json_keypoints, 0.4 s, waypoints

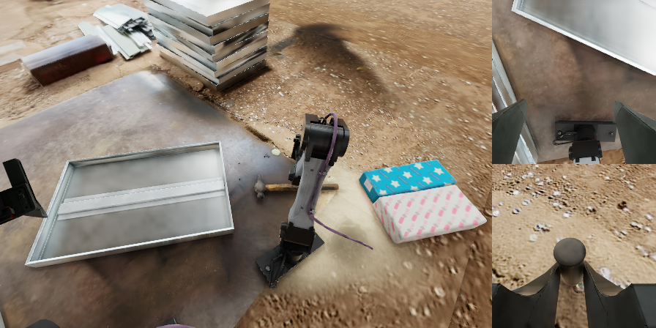R 308 -536 33, 73 -65 -22, -67 -74 -4, 23. L 274 271 316, 47 1 -88, 0 -100 -1, 87. Camera -115 9 714, 53 -35 -78, -55 -84 0
{"right": {"points": [220.4, -458.4, 59.0, 322.2, -520.6, 34.0, 293.5, -552.2, 32.5]}, "left": {"points": [217.0, 270.2, 421.6, 273.4, 217.3, 315.3, 273.8, 324.3, 316.2]}}

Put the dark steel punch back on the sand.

{"right": {"points": [221.7, -464.2, 55.4, 317.3, -532.7, 29.6, 304.2, -547.9, 29.0]}, "left": {"points": [217.0, 270.2, 421.7, 273.5, 217.3, 315.5, 273.8, 324.3, 316.3]}}
